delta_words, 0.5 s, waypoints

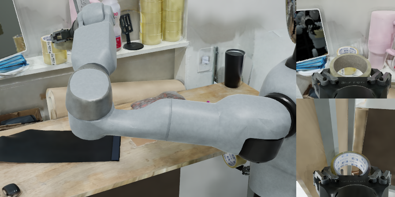R 321 831 1142, -84 -21 50, -11 97 23, 91. L -283 407 1223, -48 42 77, 85 0 53, 95. Camera 739, 0 46 89, 100 0 0

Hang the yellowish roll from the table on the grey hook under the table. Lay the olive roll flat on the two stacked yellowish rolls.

R left 54 up 1 near 24 tipleft 1 close 14 L left 66 up 9 away 99 tipaway 0 close 18
